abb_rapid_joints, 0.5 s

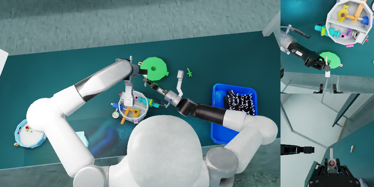R joints 57 52 -94 -104 127 -22 16, 480 -12 223, 67 74 2, 36 -31 -88, 24. L joints -103 32 93 -93 19 -34 -61, 492 13 297, 35 -32 -88, 25 94 -23, 27. Camera 8 51 1260, 36 -2 -93, -9 -100 -1
T_ROB_R: MoveAbsJ [57.4,51.6,-94.3,-104.3,127.1,-22.4,16.3], vmax, fine, tool0;
T_ROB_R: g_MoveTo 23.6;
T_ROB_L: MoveAbsJ [-102.9,31.7,93.1,-92.6,19.4,-34.0,-60.7], vmax, fine, tool0;
T_ROB_L: g_MoveTo 27.3;

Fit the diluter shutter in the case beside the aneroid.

T_ROB_R: g_MoveTo 0.0;
T_ROB_L: MoveAbsJ [-102.6,30.1,95.9,-91.2,22.3,-32.9,-57.3], vmax, fine, tool0;
T_ROB_L: g_MoveTo 28.0;
